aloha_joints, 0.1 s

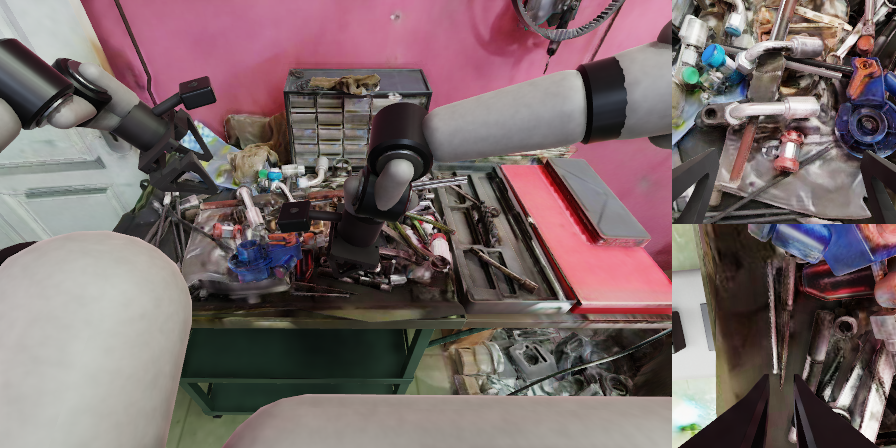R joints -84 23 -89 -106 64 52 -14, 384 53 82, 2 24 -97, 100 -8 0, 15. L joints -6 77 18 -128 29 42 -76, 495 266 188, 20 -54 -82, -94 -34 0, 89. Torso joints 540. Base. Camera 65 61 505, 70 0 -71, 1 -100 0
[-0.099, 1.337, 0.322, -2.235, 0.502, 0.726, -1.333, 0.99, -1.463, 0.408, -1.547, -1.847, 1.118, 0.908, -0.249, 0.17, 0.540, 0.000, 0.000, 0.000]

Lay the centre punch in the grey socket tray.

[-0.099, 1.337, 0.322, -2.235, 0.502, 0.726, -1.333, 0.99, -1.440, 0.375, -1.555, -1.818, 1.099, 0.908, -0.244, 0.16, 0.540, 0.000, 0.000, 0.000]
